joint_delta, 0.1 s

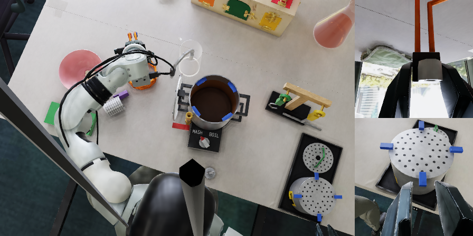R joints 46 -43 -55 -1 39 5 70, 116 -365 105, 79 31 -53, 37 -93 1, 21. L joints -69 69 -50 8 51 -27 -73, 380 273 130, 54 36 -76, -56 83 0, 26. Camera 87 24 936, 18 7 -98, 38 -92 0

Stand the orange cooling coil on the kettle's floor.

R500500500500500500500501 L473504506509480474478474
